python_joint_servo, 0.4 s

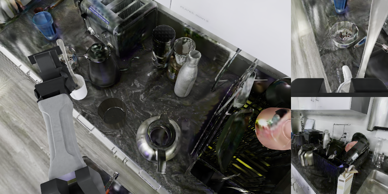R joints 60 113 110 -42 -5 -4, 243 451 141, 26 65 -71, 92 -39 -2, 8. Camera 152 5 782, 34 27 -90, 63 -78 1
arm.servo_j([1.051, 1.980, 1.926, -0.741, -0.095, -0.069])
arm.gripper.move(0.008)

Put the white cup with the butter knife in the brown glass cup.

arm.servo_j([0.952, 1.732, 1.815, -0.809, -0.130, -0.137])
arm.gripper.move(0.000)
